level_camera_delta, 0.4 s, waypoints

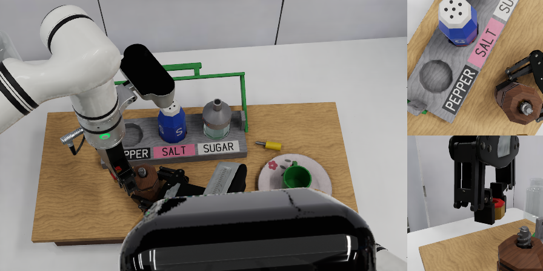R -100 830 368, -86 34 38, 41 0 91, 46. L -138 745 355, 0 100 0, 59 0 -80, 24. Camera 971, 0 87 50, 100 0 0

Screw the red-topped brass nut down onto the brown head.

R500500500499500500455 L536496514500483500476
